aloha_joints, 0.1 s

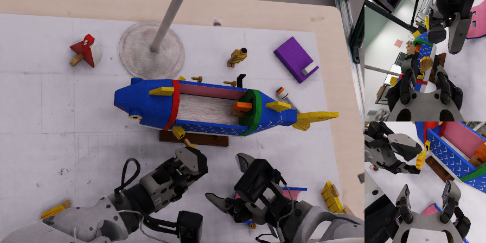R joints 93 36 -153 -104 -62 14 -3, 251 -102 89, 59 59 -55, 72 -70 3, 89. L joints 67 -70 -7 -58 113 43 29, 271 -49 112, 47 -88 1, -44 -24 -86, 32. Camera 147 199 852, 26 -28 -92, -8 -96 27
[1.175, -1.220, -0.125, -1.008, 1.971, 0.746, 0.506, 0.27, 1.628, 0.627, -2.669, -1.809, -1.079, 0.244, -0.053, 0.74]

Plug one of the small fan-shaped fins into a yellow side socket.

[1.173, -1.219, -0.125, -1.010, 1.991, 0.750, 0.486, 0.00, 1.628, 0.627, -2.669, -1.809, -1.079, 0.244, -0.053, 0.74]
